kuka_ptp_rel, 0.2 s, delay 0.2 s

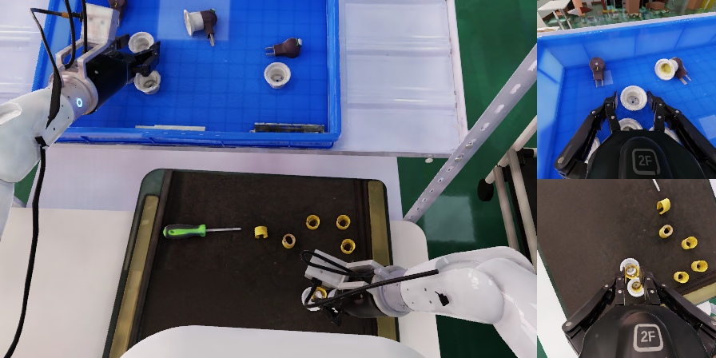R joints 86 -52 -83 74 -93 -53 52, 422 -115 108, 14 39 -91, 94 -34 0, 23. L joints -96 68 60 -26 101 23 -70, 825 259 336, 87 -14 -48, -17 -98 -3, 56. Camera 222 -29 1033, 43 3 -90, 7 -100 0

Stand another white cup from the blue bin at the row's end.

R: PTP_REL {A1 -0.89, A2 -0.45, A3 0.09, A4 -1.48, A5 0.21, A6 0.74, A7 -1.34}
R: GRIP(10.7)
L: PTP_REL {A1 -0.79, A2 -2.02, A3 2.87, A4 -5.37, A5 5.45, A6 1.23, A7 -9.72}
L: GRIP(31.3)
